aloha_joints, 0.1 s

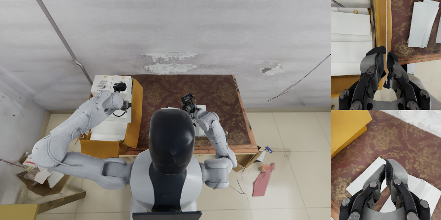R joints 121 57 -102 -132 -43 7 73, 458 -123 298, 75 52 -42, 57 -82 0, 0. L joints 94 40 -119 -117 -56 32 -51, 404 229 357, 40 -14 -91, -6 -99 13, 1. Camera -110 22 1267, 47 -3 -88, -2 -100 2
[1.638, 0.703, -2.079, -2.044, -0.986, 0.560, -0.886, 0.01, 2.105, 0.993, -1.777, -2.309, -0.754, 0.118, 1.272, 0.00]

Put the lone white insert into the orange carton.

[1.561, 0.703, -2.007, -2.072, -0.884, 0.564, -0.940, 0.00, 2.106, 0.994, -1.775, -2.310, -0.755, 0.114, 1.274, 0.00]
